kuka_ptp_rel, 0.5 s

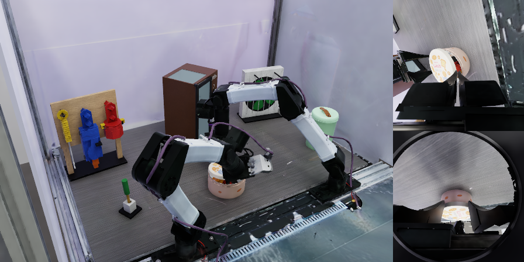R joints 40 134 118 -79 -8 62, 285 3 67, -15 5 -99, -38 -93 1, 68. L joints -67 64 36 -22 1 53, 135 49 93, 22 -60 -77, -80 34 -50, 0. Camera -624 606 853, 75 -40 -52, -47 -88 0

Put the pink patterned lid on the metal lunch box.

R: PTP_REL {A1 -0.99, A2 1.11, A3 2.17, A4 -0.20, A5 0.86, A6 -0.79}
R: GRIP(66.5)
L: PTP_REL {A1 -1.73, A2 -2.16, A3 -1.49, A4 -1.34, A5 -0.48, A6 -1.58}
